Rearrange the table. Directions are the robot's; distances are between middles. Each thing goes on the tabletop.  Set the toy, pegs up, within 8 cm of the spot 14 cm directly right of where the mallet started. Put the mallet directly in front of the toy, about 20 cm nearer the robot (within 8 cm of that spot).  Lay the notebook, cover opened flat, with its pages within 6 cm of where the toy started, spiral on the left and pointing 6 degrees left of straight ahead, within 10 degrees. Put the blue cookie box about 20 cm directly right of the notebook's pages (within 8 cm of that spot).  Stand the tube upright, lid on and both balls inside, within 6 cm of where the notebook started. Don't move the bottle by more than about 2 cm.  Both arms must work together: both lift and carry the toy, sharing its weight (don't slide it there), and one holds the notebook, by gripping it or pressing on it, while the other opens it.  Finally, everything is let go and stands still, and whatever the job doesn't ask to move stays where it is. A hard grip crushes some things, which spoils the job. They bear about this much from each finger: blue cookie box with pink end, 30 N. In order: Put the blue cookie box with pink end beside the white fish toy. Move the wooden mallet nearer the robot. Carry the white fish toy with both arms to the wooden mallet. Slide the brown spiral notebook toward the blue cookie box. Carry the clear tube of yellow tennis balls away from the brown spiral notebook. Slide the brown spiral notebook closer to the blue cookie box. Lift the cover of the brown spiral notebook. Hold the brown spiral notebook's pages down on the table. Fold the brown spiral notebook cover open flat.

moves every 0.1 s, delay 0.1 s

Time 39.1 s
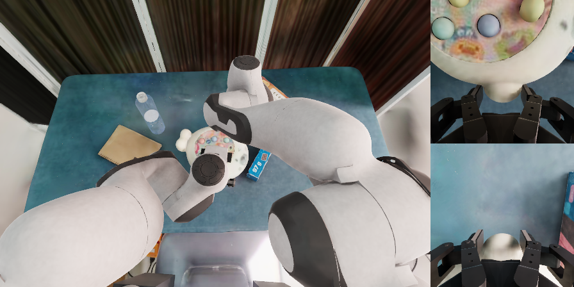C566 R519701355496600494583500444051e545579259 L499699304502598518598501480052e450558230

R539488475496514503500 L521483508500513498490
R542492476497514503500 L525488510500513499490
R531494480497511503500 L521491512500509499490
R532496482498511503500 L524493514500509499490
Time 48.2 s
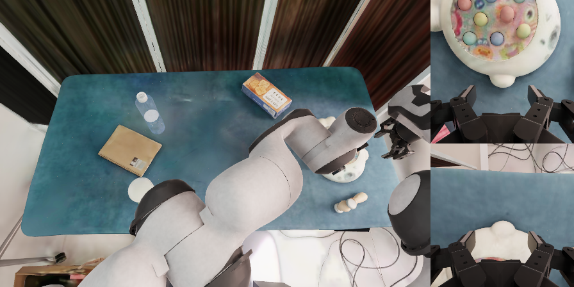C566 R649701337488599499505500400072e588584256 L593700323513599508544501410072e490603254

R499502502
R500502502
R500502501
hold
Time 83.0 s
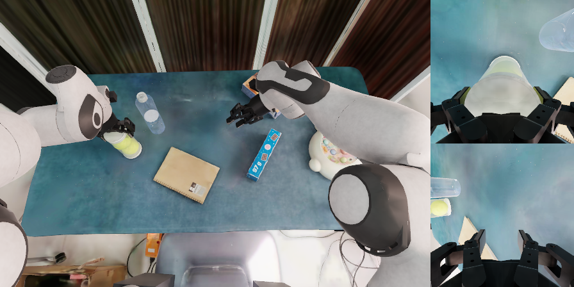C566 R514702362433573488572568510045e569592269 L412690343500600499599500513085e425562245

R495530517502501504500 L501503476
R496518516502501504500 L502503470
R497509516502501503500 L502502465
R498502515502501503500 L502498464
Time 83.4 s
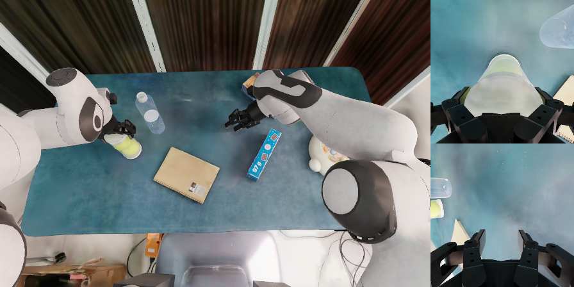C566 R513710362432572488571569510045e570597271 L412691340500600499599500513085e426561244

R499500515502501503500 L502495464
R499500514501501503500 L502487469
R499501513501501503500 L501480474
R499501512501501503500 L501469478
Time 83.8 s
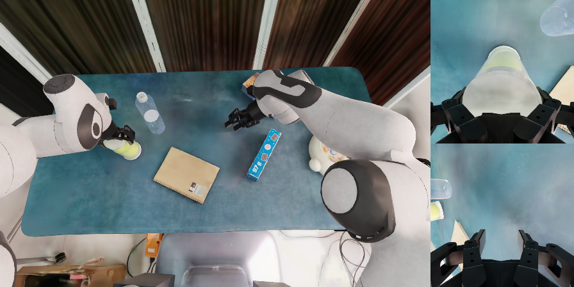C566 R513709363432572488571569511045e570598271 L413689335500600500599500513085e426559239

R499502512501501503500 L501459479
R499502512501501503500 L502459480500500500495
R499502512501501503500 L503463481500500500495
R499502512501501503500 L508478478500503500500
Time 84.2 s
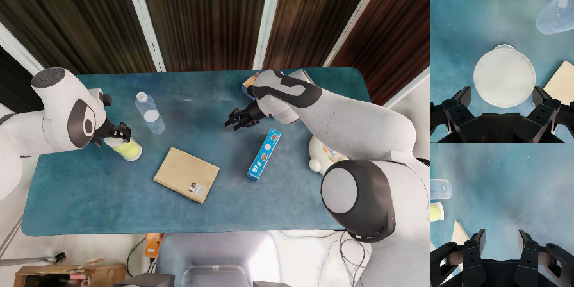C566 R513709363432572488571569511045e570598272 L413679333500600500599500513080e427556233

R499502512501501503500 L513492474499505500500
R498502511 L522509467499509500500
R498501508 L530520461499512500500
R499500504 L528520465500512500500
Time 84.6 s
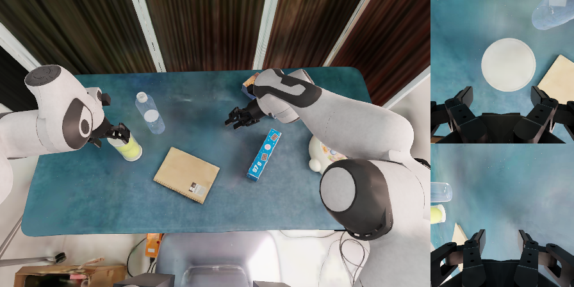C566 R513710366431571490571570511045e570600272 L416679329500600499600500509080e428555229

L529522464501513500500
R500497499 L528521463501514500500
R500496498 L530522461501516500500
R500496497 L523515468501512500500
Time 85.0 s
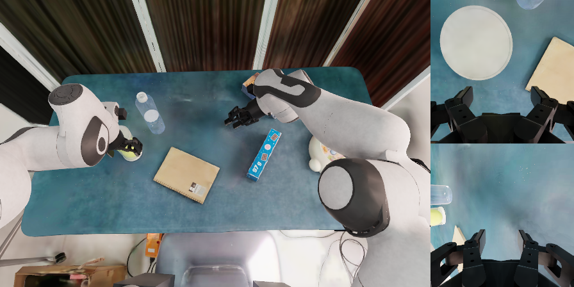C566 R513711367430571490570570511045e570602273 L425687322500600499600500499080e430555228

R500496497 L523515467501513500500
R501496497 L524516467501513500500
R501496497 L527520463502515500500
R501496497 L522515469502512500500
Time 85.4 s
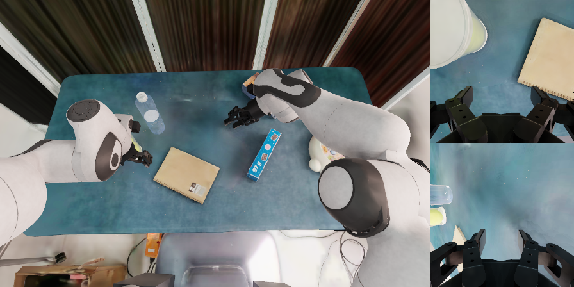C566 R513710367430571490570571511045e570602273 L432693316500600499599500488080e431555228

R501496497 L523517467501512500500
R501496497 L523518467501513500500
R501496497 L526522465501515500500
R501496497 L520517470501512500500
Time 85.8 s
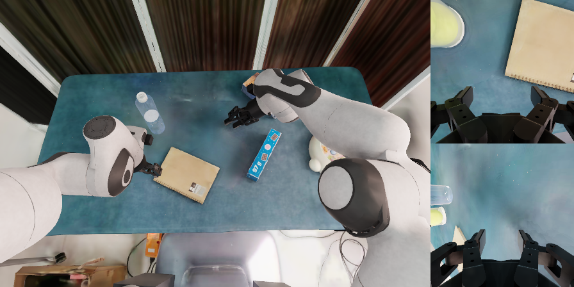C566 R513710367430571490570571511045e570602273 L439699309500600499598500478080e432555228

R501497497 L521520469501513500500
R501497498 L522523469500513500500
R501497498 L523525470500514500500
R500498498 L523529471500513500500
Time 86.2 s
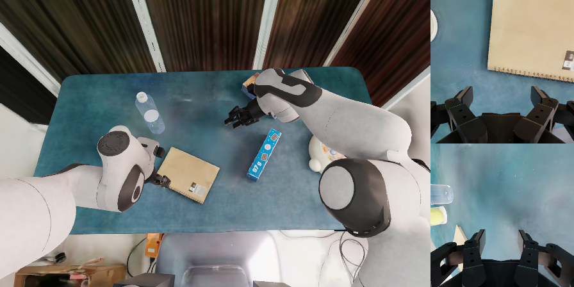C566 R513710367430570490570571511045e570602273 L446704302500600500595500468080e434555229

R500498498 L520529474500512500500
R500498498 L516527477500510499500
R500498498 L511521482499506499500
R500498498 L506519486499504500500
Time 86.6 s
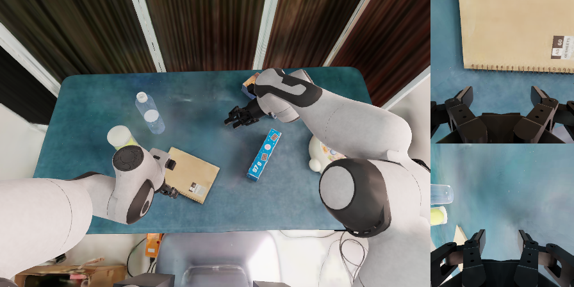C566 R513710367430570490570571511045e570601273 L451710298500600500592500460080e435556233

R500498498 L503517490500503500500
R500498498 L502517492
R500498498 L501516492
R501498498 L500514492
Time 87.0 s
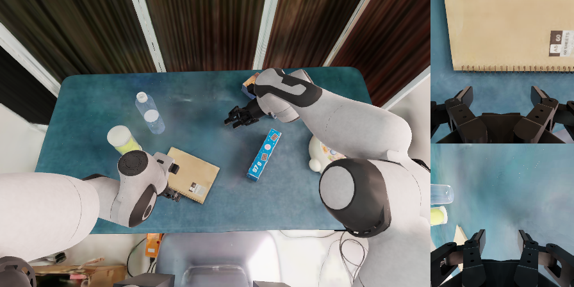C566 R513710367430570490569571511045e570601273 L452714297500600500591500458080e436558237

R501498498 L500513492
R501499498 L500513493
R501500498 L500513494
R500500498 L500511494
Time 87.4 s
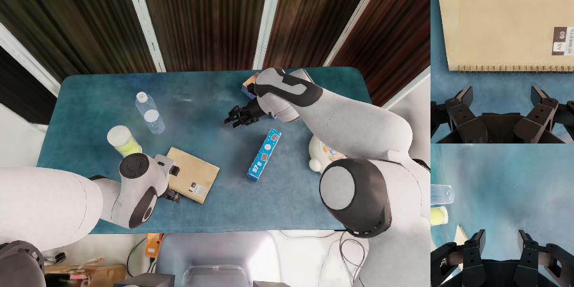C566 R513709367430570490569571511045e570601273 L452717296500600500590500457080e436559240

R500501498 L501509495
R500501498 L501507496
R500501498 L501505496
R500501498 L501504497
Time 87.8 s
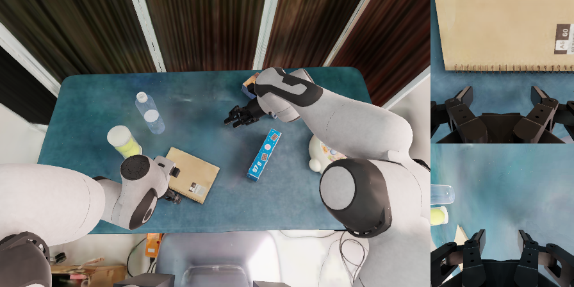C566 R513709367430570490569571511045e571601273 L452718296500600500591500457080e436560241

R500501498 L501504497
R500501498 L501504497
R500501498 L501504497
L501504497
L500503497
L500503497
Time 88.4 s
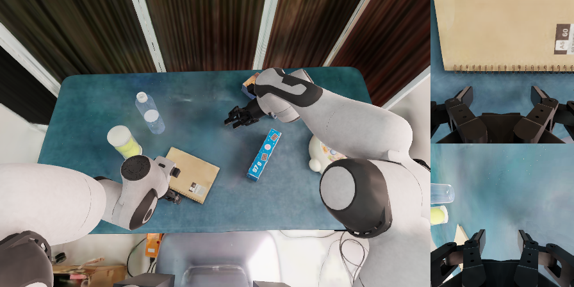C566 R513709366430570489569571511045e570601273 L452719295500600500591500458080e436560242

L500502498
L499500498
hold
hold
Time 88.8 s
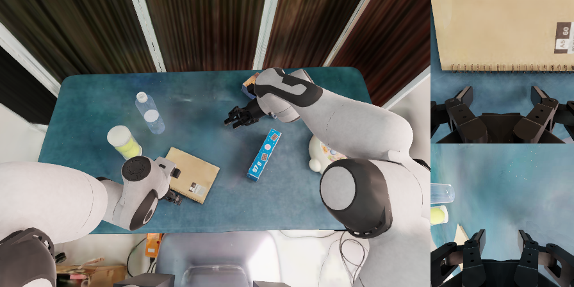C566 R513709366430570489569571511045e570601273 L452719295500600500591500458080e437560242

hold
L500500500
L500500501
L501500503
L502501505
L503501508500501500500
L504502511
L504502513499502500500
L504503513499503500500
L503503512499504500500
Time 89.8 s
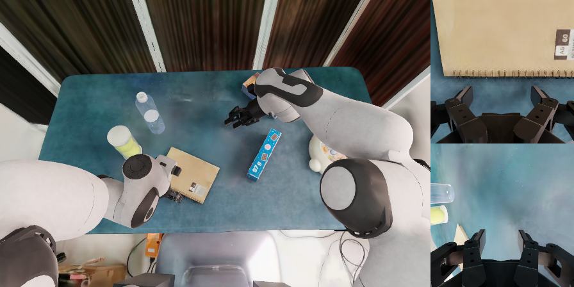C566 R513709366430570489569571511045e571601273 L453719298500600501590500457080e437561243

L502502510498505501500
L500502510498507501500
L500501510498508501500
L499501512498509500500
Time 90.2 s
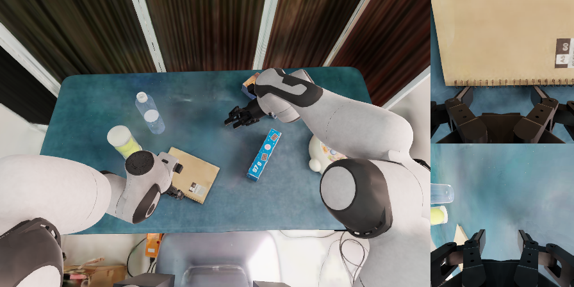C566 R513710366430570490570571511045e571601273 L454719300500600501589500454080e437562245

L499501513499509500500
L499501515499510500500
L499501516498510500500
L498501517498511500500
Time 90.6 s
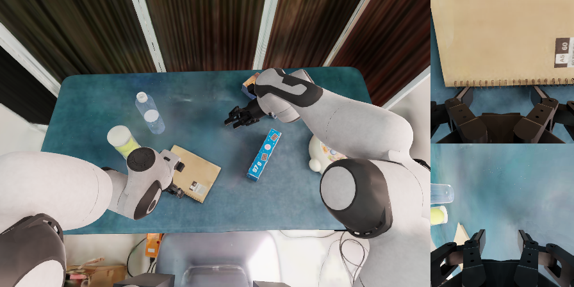C566 R513710366430570490570571511045e571601273 L454720303500600501586501448080e437562246

L498500519498512500500
L500500519499513500500
L501501519499513500500
L503501519498514500500
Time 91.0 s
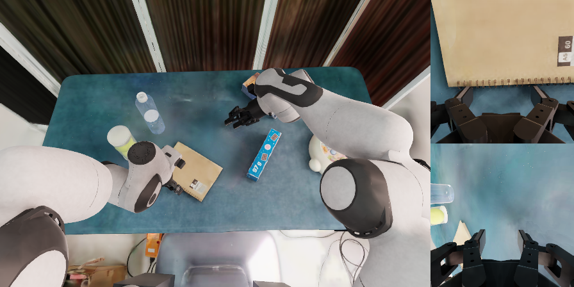C566 R513710366430570490570571511045e571601273 L454719308499600501580501440080e436563248

L503501519498514499500
L504501520498514499500
L504501520498514499500
L504500519498514500500
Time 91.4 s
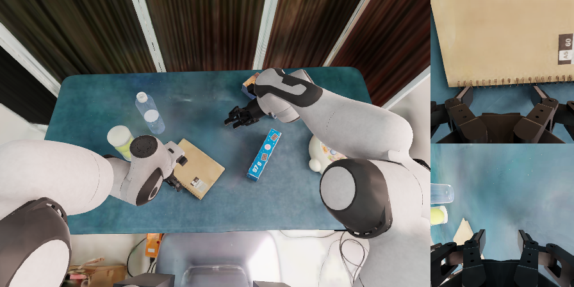C566 R513710366430570490570571511045e570601273 L454720312499600501573501432080e436565250

L505500519498514500500
L506500519499514499500
L507500519499514499500
L507500519498514499500
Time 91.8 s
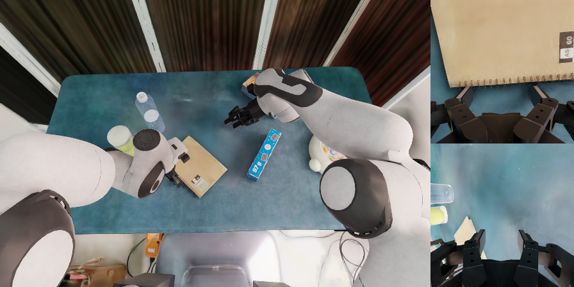C566 R513710366430570490570571511045e570601273 L456720317499600501565502424080e436566252

L507500519498514499500
L508500519498514499500
L508500518498513499500
L509500517498513499500
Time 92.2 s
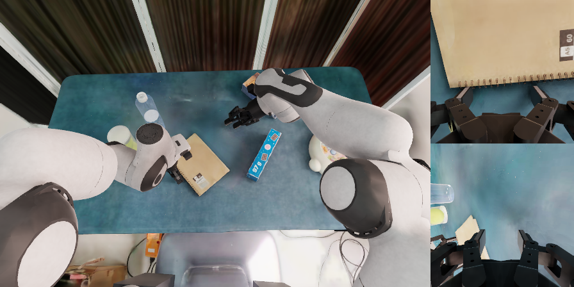C566 R513710366430570490570571511045e570601273 L457720321499600501556501417080e435568255

L510499517498512499500
L511499517499512499500
L512499517499512499500
L513499518499513499500
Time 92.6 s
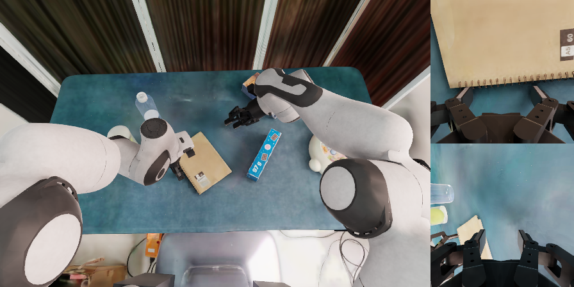C566 R513710366430570490570571511045e570601273 L460720325499600501548501412080e436569257

L514499518498514499500
L516499518498514499500
L517498519498514499500
L517499518498514499500
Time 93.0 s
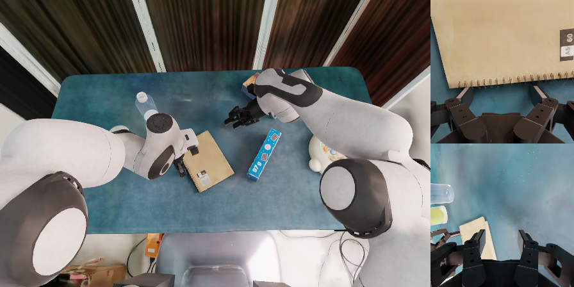C566 R513710366430570490570571511045e570601273 L463720329499600501538501407080e436571259

L517499518498514499500
L517498517498513499500
L517499516499513499500
L518499514499512499500
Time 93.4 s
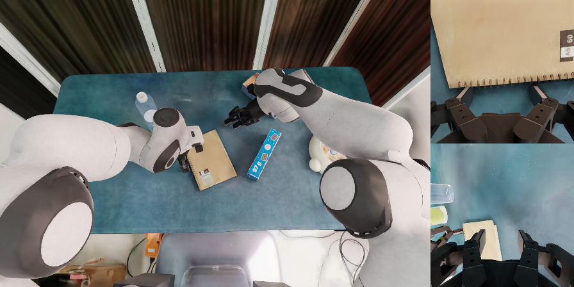C566 R513710366430570490570571511045e570601273 L468720333499600501527501404080e437573261

L518498513498512499500
L517498511498511500500
L516497511498510500500
L512497508499507499500
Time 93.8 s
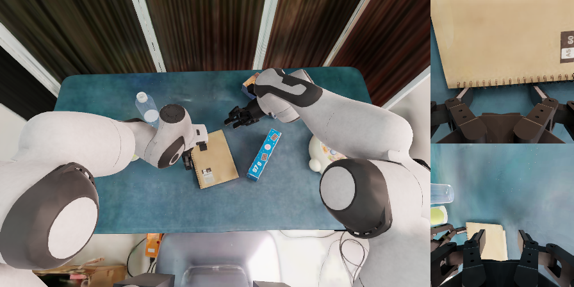C566 R513710366430570490570571511045e570601273 L471720336499600501519501402080e437575263

L509496506499505499500
L504493504499504499500
L501490503498504499500
L498486502498504499500
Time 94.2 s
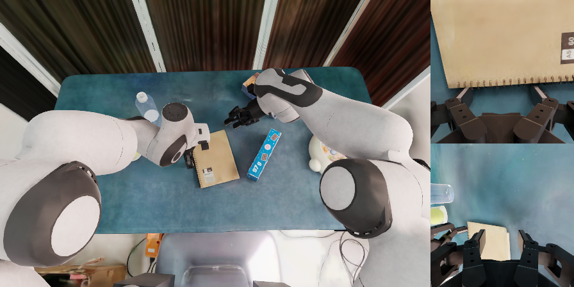C566 R513710366430570490570571511045e570601273 L472720337499600501518501402080e437575264

L496483502498503499500
L496474501499503499500
L497466499499502498500
L499463494499502494470
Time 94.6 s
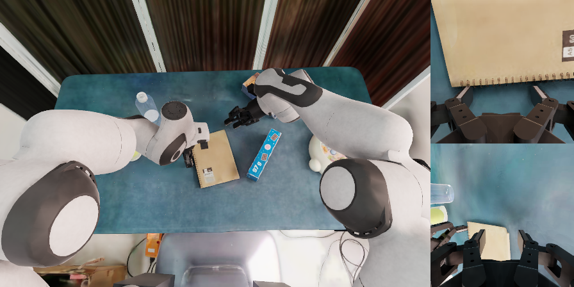C566 R513710366430570490570571511045e570601273 L471719338499600501517501401080e436574263

L501463489499502491470
L502472481500502485472
L501480473501502481487
L499486476501502485500
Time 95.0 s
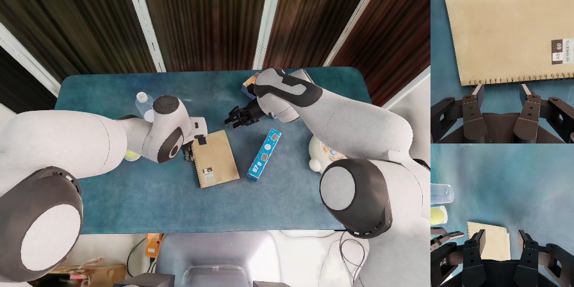C566 R513710366430570490570571511045e570601273 L474712337512599502517500401050e432572260

L497490475502502486500
L499490478502502487500
L502489480503502486500
L500490484502502490500
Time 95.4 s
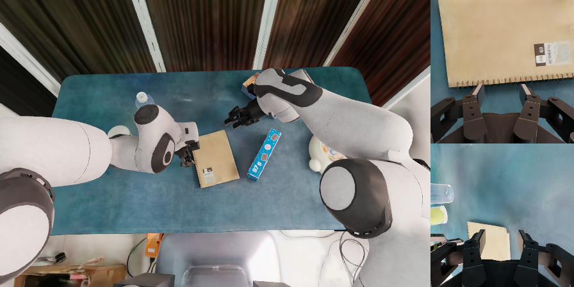C566 R513710366430570490570571511045e570601273 L475712332526597503517499401050e425570258

L499492486502502491500
L501494487502502491500
L503494487502502489500
L504496487502502489500
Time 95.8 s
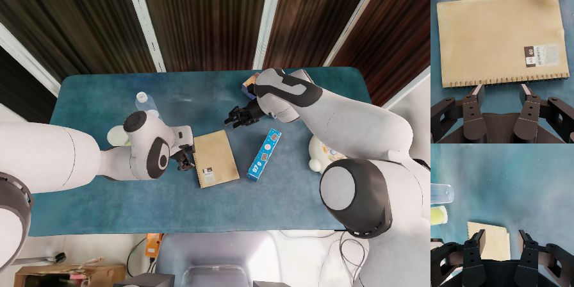C566 R513710366430570490570571511045e570601273 L475711329533594505517499401050e419570257

L503498488502502489500
L502498492502502492500
L502498494501502494500
L502497496501502496500
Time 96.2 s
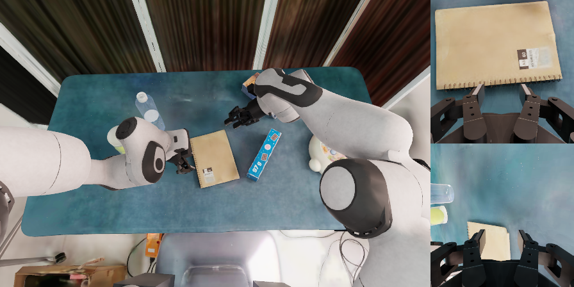C566 R513710366430570490570571511045e570601273 L475711327540592506516499401050e414571257

L502496497501502497500
L502495497501502498500
L501495497
L501496497
